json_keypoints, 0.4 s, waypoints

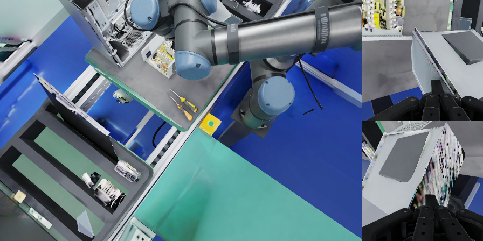R 355 42 329, -36 70 -62, -38 -72 -59, 0. L 357 217 331, -10 -51 -85, 4 -86 51, 0. Camera 100 626 1044, 15 -19 -97, -81 -58 -1
{"right": {"points": [398.9, -41.9, 403.5, 359.1, 48.9, 335.2, 351.6, 34.6, 323.4]}, "left": {"points": [369.3, 278.5, 433.8, 357.1, 208.6, 336.5, 356.3, 225.7, 326.3]}}

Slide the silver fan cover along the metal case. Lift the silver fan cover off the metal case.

{"right": {"points": [407.2, -76.9, 365.4, 346.3, 14.4, 315.8, 335.1, 0.1, 307.4]}, "left": {"points": [388.6, 239.8, 403.3, 343.3, 170.0, 316.2, 339.0, 187.2, 307.0]}}
